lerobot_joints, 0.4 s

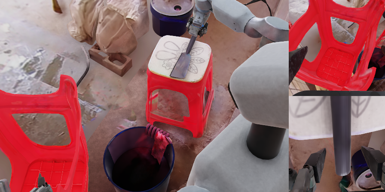R joints 5 42 -37 42 -34 29 -67, 622 -573 489, 19 -17 -97, 90 42 11, 57. L joints 35 81 29 -105 -118 5 73, 289 451 1014, 75 -32 -59, -38 -93 2, 101. Camera -40 404 1634, 41 -38 -83, -69 -73 0
{"right_j1.pos": 5.5, "right_j2.pos": 41.9, "right_j3.pos": -37.4, "right_j4.pos": 42.1, "right_j5.pos": -34.1, "right_j6.pos": 29.0, "right_j7.pos": -67.0, "right_grip.pos": 56, "left_j1.pos": 35.1, "left_j2.pos": 81.4, "left_j3.pos": 28.9, "left_j4.pos": -104.6, "left_j5.pos": -118.4, "left_j6.pos": 4.8, "left_j7.pos": 73.5, "left_grip.pos": 100}

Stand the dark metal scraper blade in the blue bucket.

{"right_j1.pos": 5.0, "right_j2.pos": 43.0, "right_j3.pos": -37.8, "right_j4.pos": 40.0, "right_j5.pos": -34.8, "right_j6.pos": 29.4, "right_j7.pos": -65.3, "right_grip.pos": 55, "left_j1.pos": 35.1, "left_j2.pos": 81.4, "left_j3.pos": 28.9, "left_j4.pos": -104.6, "left_j5.pos": -118.4, "left_j6.pos": 4.8, "left_j7.pos": 73.5, "left_grip.pos": 100}
